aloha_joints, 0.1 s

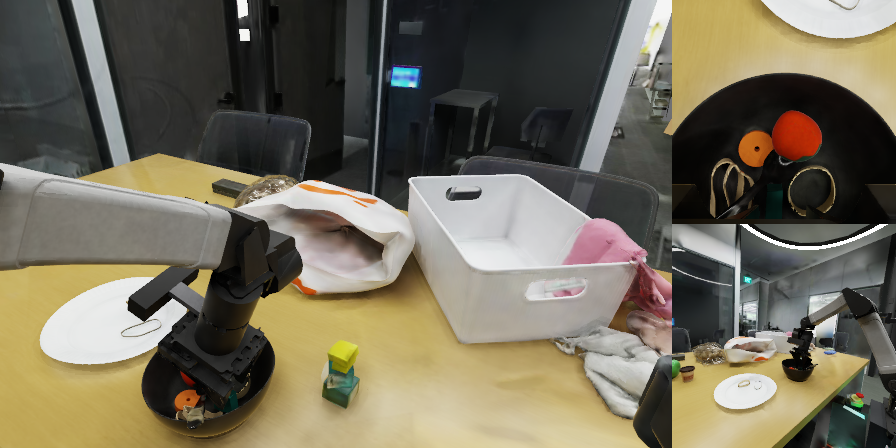R joints -10 118 88 -63 -24 -99, 382 -37 37, 4 41 -91, 100 -3 3, 42. Camera 90 -300 483, 83 32 -46, 37 -93 1
[-0.176, 2.053, 1.540, -1.095, -0.423, -1.732, 0.56]

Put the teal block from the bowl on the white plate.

[-0.176, 2.053, 1.540, -1.097, -0.423, -1.732, 0.56]
